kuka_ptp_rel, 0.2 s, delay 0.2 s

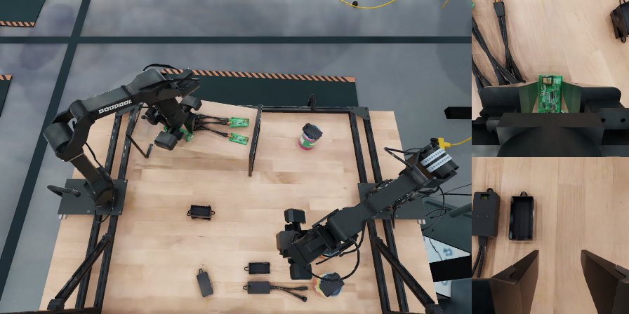R joints 32 95 61 -31 15 26, -163 -114 107, -1 49 -87, 100 4 1, 33. L joints 41 94 81 -69 15 -116, 168 181 174, -12 -25 -96, -90 43 0, 30. Camera -301 31 1027, 42 0 -91, 1 -100 1

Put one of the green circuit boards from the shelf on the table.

R: GRIP(31.8)
L: PTP_REL {A1 -9.56, A2 1.90, A3 2.15, A4 -3.35, A5 -0.75, A6 11.45}
L: GRIP(0.0)
